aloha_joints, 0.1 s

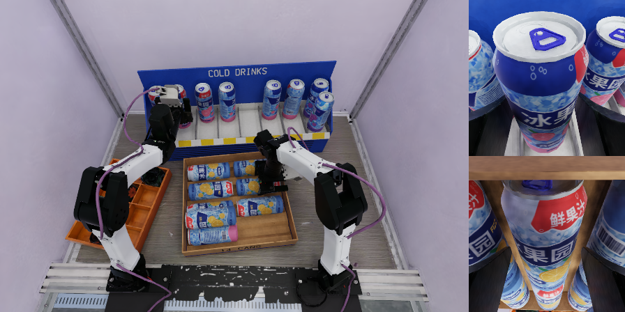R joints 27 112 85 -61 0 110, 330 -101 66, 2 2 -100, -99 -12 -2, 79. L joints -14 106 73 31 -12 1, 565 205 249, 100 -3 -4, -3 -100 -1, 65. Camera -95 -21 892, 56 2 -83, 1 -100 -2
[-0.251, 1.849, 1.277, 0.546, -0.212, 0.009, 0.72, 0.465, 1.960, 1.488, -1.060, 0.005, 1.924, 0.88]

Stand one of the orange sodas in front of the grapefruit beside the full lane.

[-0.223, 2.018, 1.435, 0.691, -0.173, 0.029, 0.27, 0.463, 2.034, 1.490, -1.050, 0.006, 1.922, 0.78]
